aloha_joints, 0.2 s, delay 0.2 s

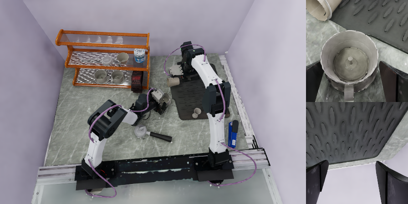R joints 11 135 127 -68 9 -89, 512 -267 109, 26 -10 -96, 96 15 24, 77. L joints -42 125 55 54 12 5, 376 -73 31, 56 -78 -27, -81 -58 0, 87. Camera -100 17 957, 45 -3 -89, -7 -100 0
[-0.735, 2.188, 0.959, 0.937, 0.218, 0.085, 0.99, 0.191, 2.359, 2.214, -1.193, 0.154, -1.548, 0.88]

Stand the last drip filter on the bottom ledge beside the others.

[-0.738, 2.219, 1.004, 0.938, 0.211, 0.082, 1.00, 0.191, 2.359, 2.214, -1.193, 0.154, -1.548, 0.87]
